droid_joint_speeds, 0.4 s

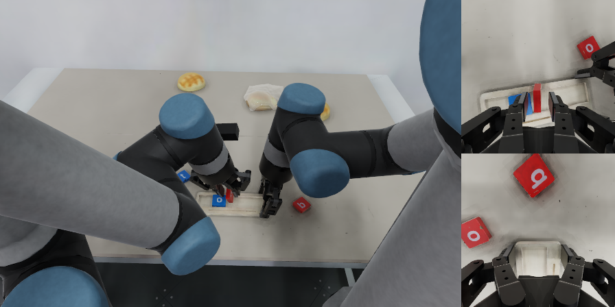R joints -172 -89 142 -144 -82 99, 318 -35 19, -1 14 -99, -100 1 1, 58. L joints -235 -95 152 -167 -85 -47, 327 50 45, 26 -23 -94, -15 -97 19, 28. Camera -116 41 593, 72 1 -70, 2 -100 1

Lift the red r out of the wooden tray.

[0.02, 0.00, 0.00, -0.01, -0.03, 0.02, 0.44, 0.01, 0.01, 0.01, -0.03, -0.01, 0.01, 1.00]
